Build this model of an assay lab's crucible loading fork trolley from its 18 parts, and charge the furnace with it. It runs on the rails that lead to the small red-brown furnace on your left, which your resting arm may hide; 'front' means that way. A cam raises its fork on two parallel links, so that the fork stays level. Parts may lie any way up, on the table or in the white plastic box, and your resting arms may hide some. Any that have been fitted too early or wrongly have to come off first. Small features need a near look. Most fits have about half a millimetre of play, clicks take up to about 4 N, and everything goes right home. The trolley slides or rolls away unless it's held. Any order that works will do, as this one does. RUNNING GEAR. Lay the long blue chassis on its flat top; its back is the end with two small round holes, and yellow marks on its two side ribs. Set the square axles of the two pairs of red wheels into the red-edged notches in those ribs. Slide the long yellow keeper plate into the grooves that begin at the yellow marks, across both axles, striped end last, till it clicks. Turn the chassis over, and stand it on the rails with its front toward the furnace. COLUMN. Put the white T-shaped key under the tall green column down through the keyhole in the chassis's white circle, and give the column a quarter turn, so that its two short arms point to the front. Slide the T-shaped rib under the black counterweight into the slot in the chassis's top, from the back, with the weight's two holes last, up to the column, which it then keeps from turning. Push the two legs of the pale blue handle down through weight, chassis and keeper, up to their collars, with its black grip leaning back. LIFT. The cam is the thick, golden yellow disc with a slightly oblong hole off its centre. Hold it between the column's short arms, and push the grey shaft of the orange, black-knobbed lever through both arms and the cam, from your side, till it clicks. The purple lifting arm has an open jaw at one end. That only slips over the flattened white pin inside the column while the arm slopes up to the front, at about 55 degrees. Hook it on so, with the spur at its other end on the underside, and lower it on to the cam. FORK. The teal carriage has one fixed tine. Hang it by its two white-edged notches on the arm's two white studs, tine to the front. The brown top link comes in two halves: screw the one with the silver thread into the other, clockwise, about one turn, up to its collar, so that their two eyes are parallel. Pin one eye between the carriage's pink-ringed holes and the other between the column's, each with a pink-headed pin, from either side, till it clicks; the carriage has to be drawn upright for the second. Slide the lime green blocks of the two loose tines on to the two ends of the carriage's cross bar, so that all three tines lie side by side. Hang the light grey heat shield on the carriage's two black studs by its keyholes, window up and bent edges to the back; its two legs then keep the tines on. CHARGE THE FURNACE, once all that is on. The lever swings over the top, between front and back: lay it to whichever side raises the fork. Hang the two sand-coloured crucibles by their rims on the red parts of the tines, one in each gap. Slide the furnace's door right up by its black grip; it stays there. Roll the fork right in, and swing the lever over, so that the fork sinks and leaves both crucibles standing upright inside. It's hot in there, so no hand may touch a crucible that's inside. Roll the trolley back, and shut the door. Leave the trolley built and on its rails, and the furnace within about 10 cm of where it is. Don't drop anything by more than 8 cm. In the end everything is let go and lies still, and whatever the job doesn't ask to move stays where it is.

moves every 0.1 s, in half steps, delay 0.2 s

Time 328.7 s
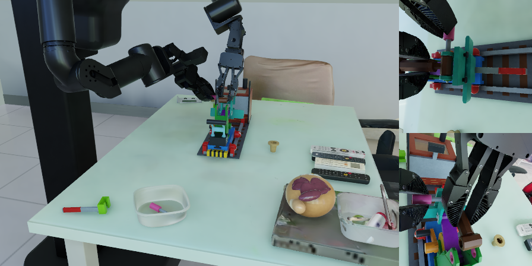C522 R511600582564568535480559422016e419559491 L522599567483593468597510476020e503499652

hold
R500500500
R502500499
R507500497
R512500497
R514498497
R517498495
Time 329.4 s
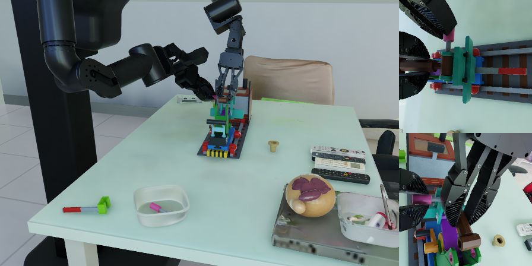C522 R512600582564568535480559422016e419559491 L522599567483593468597510476020e503499652

R517498493e519494493
R515498494e518494491
R509498496
R507498497
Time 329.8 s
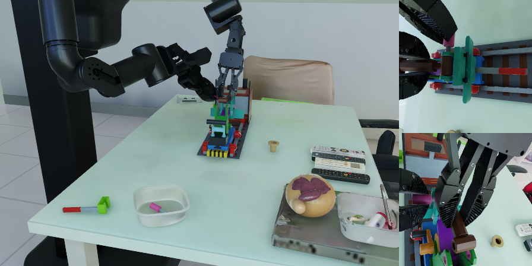C522 R514600582564568535480559422016e422558490 L522599567483593468597510476020e503499652

R507498497
R506498498
R504498499
R504498499
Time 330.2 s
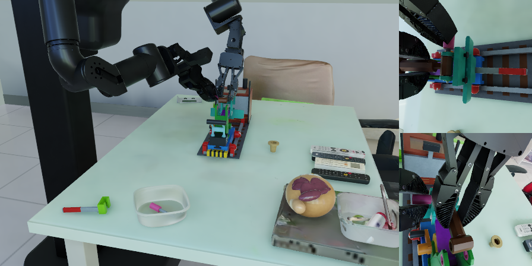C522 R515600581564568535480559422016e423558490 L522599567483593468597510476020e503499652

R504498499
R504498499
R504498499
hold
R506498498 L496500501
R509498496 L492500501501502502490
R511498496 L487500501
R511498496 L487502501501502504490
R509498496 L486502502
R511498496 L483502500500502506490
R511498496 L483502500
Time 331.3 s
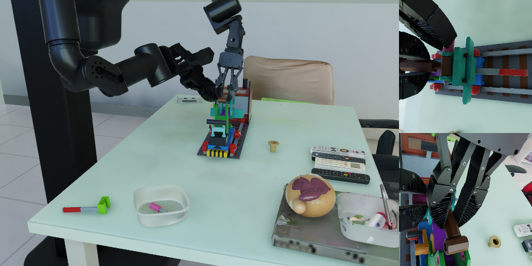C522 R516600581564569535480559422016e424558489 L521599567482593468596510476020e503499652

R510498494e511496496 L482502499
R510498494e510496494 L482502499
R509498494 L482502499
R509498494 L482502499
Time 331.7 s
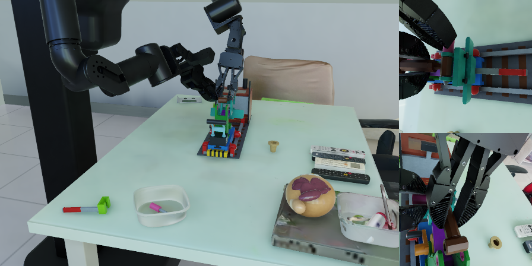C522 R516600581563569536480559422016e424557489 L521599568482593468596510476020e503499652

R508498493 L481502497
R508498493 L481502497
R508498493 L482502499
R507498495 L487502499501502502490
R505498496 L494502500
R505498496 L494502500500500500490
R503498497 L501504502
R502498499 L506504504501498497490
L507504506
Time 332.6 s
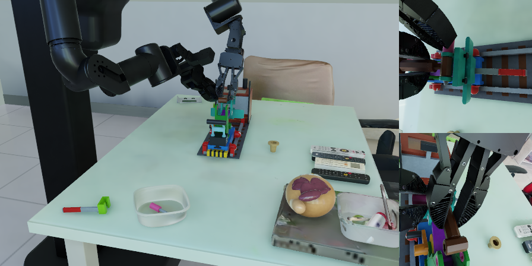C522 R516600581564569535480559421016e425557489 L522599568482593468596510476020e503499652

Re510496494 L504504505
Re510496492 L504504505
L504502505
L504502505
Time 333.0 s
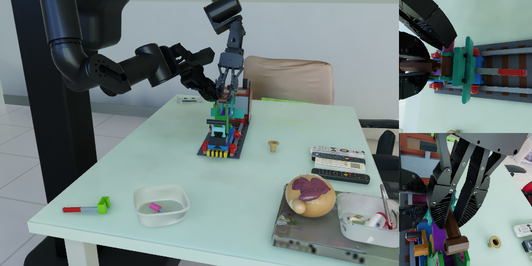C522 R516600581564568535480559422016e425557489 L522599567483593468597510476020e503499652

L504504505
L504502505
L504502505
L504502505
L504502505
L504502505
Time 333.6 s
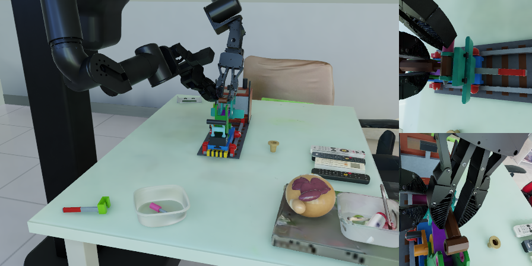C522 R516600581564568535480559422016e426557488 L522599567483593468597510476020e503499652

R500498500500500500514 L504502505
R500498500500500500509 L501502504
R500500500500498500507 L501502504
R494506500
R494504502
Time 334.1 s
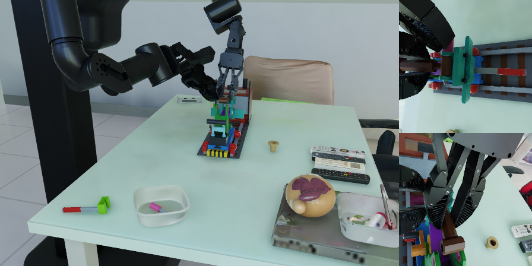C522 R517599581565568535480559422023e426557488 L522599568483593469597509476020e503499652

R497502503
R497502503
hold
hold
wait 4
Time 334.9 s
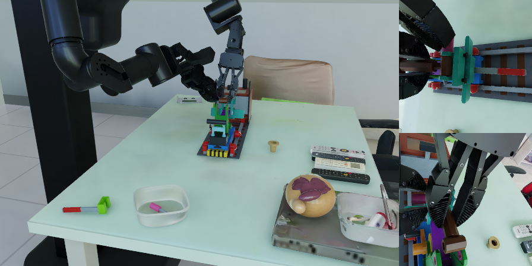C522 R517600581564568535481559421023e425556487 L522599568483594469597509476020e503499653

R480480489
R461460479
R458472459495502504500
R463492441490504508500
R470500437490504508500
R475506437489502509514
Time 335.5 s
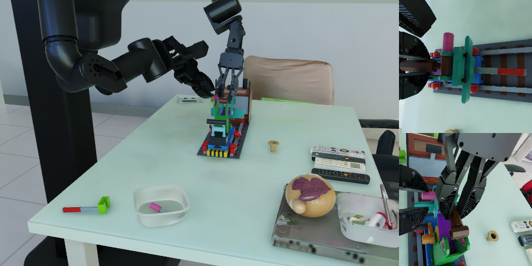C522 R510595575563571533479556420023e423556482 L522599568483594469597509476020e503499653

R477514432487504512514
R480514428487504512511
R490506454491502506500
R490508454491502506500
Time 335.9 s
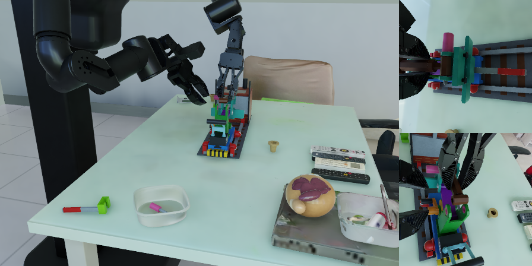C522 R503598561556579525472547416036e420553474 L522599568483594469597509476020e503499653

R483514442489504509500
R483518425487506512500e482486471
R491508456492502507500
R490506454492502507500
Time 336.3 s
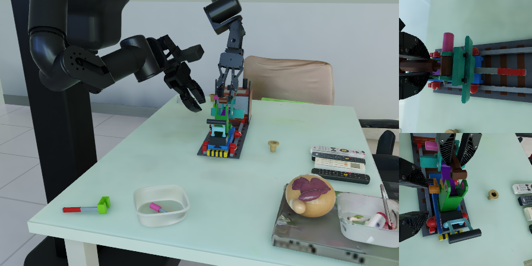C522 R501600552552583519469540414037e418550469 L522599568483594469597509476020e503499653

R480510441491504510500
R482512423489506511500
R488506455493502505500
R490504454493502505500
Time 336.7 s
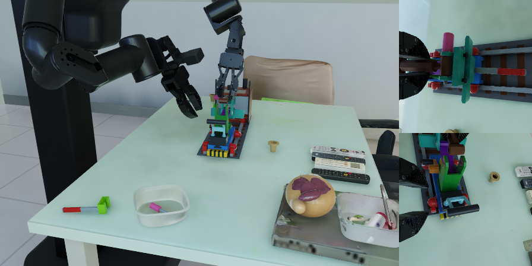C522 R496603540545588513463531412037e415547464 L522599568483594469597509476020e503499653

R482506440492504512500
R482510423490506513500
R492502454493502505500
R490502454494502507500
